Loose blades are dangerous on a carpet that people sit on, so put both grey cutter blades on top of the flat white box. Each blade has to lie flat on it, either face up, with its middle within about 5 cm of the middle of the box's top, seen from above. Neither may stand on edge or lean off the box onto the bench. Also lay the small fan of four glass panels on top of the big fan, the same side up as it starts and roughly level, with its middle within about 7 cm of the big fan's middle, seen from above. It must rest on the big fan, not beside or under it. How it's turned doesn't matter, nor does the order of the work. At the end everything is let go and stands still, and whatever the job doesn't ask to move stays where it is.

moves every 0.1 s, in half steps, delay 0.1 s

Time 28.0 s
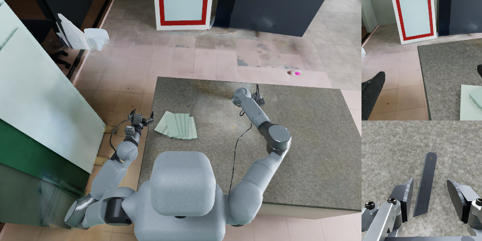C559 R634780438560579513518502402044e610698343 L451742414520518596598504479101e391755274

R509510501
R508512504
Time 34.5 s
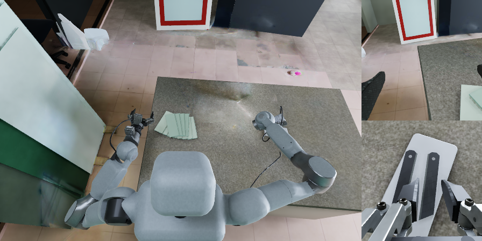C559 R656775399560579516524502403036e638692304 L451742414520518596598504479101e391755274

R461402499502498499540
R463420496503498501540
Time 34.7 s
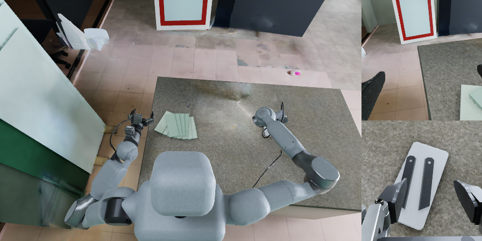C559 R652765398560578516524501403066e638690303 L451742414520518596598504479101e391755274

R475448494502500499529
R484468497502500499516
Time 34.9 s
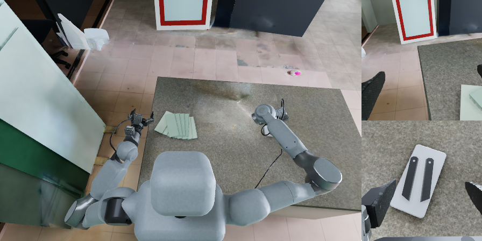C559 R649758398560579517524502403090e638688302 L451742414520518596598504479101e391755274

R494488496499500498505
R499494498
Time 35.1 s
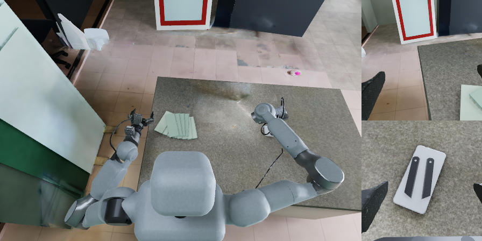C559 R647756398560578517524503403100e638686302 L451742414520518596598504479101e391755274

hold
hold
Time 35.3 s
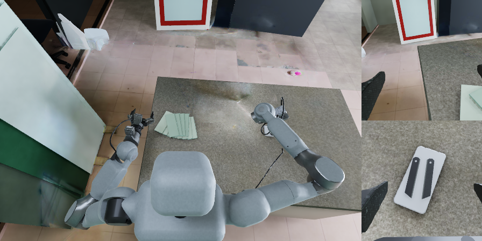C559 R647755398560578517525503403100e638685302 L451742414520518596598504479101e391755274

hold
hold
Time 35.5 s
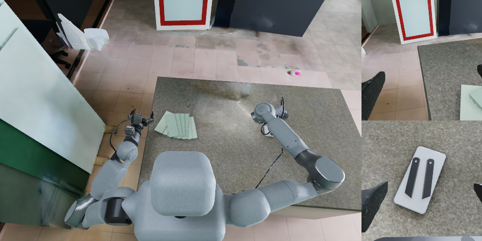C559 R647755398560578517525502403100e638685302 L451742414520518596598504479101e391755274

hold
hold
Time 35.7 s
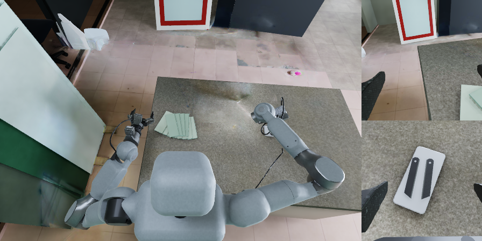C559 R647755397560578517524502403100e638685302 L451742414520518596598504479101e391755274

hold
hold
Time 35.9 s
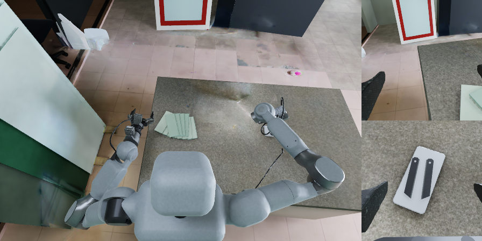C559 R647755397560578517524502403100e638685302 L451742414520518596598504479101e391755274

hold
hold
